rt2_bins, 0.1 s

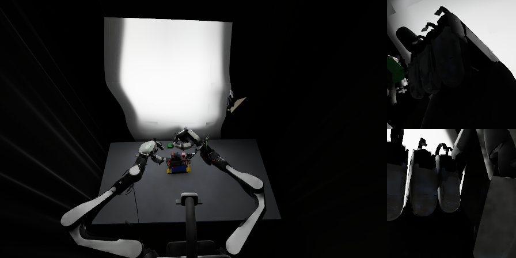R 519 66 347, -31 92 25, -94 -26 -20, 10, tips 31 92 72, 33 56 77, 25 75 10, 40 75 -2, 55 74 -17. L 495 143 263, 22 -92 -32, 98 20 10, 47, tips 33 -110 72, 34 -36 75, 16 -73 11, 30 -72 -4, 44 -72 -18. Camera -43 -9 1192, 62 -3 -79, -2 -100 3

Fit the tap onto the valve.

0 127 129 127 130 131 128 255 128 128 128 128 128 128 128 128 128 128 128 128 128 128 128 128 128 128 128 128 128 136 128 128 128 128 128 128 128 128 128 128 128 128 128 128 128
